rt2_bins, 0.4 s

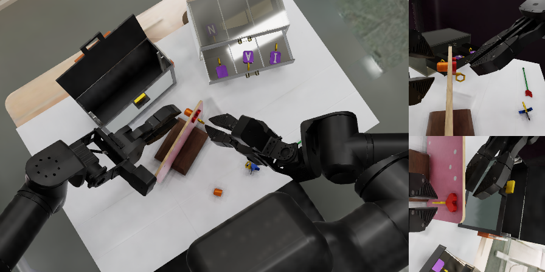R 318 -115 132, 66 34 -67, 45 -89 -1, 13. L 388 -46 144, 15 -86 -50, -22 46 -86, 30. Camera 145 22 1338, 14 -9 -99, -54 -84 0

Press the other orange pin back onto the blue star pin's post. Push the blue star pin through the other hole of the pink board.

0 127 127 129 128 128 128 221 128 129 129 128 128 128 184
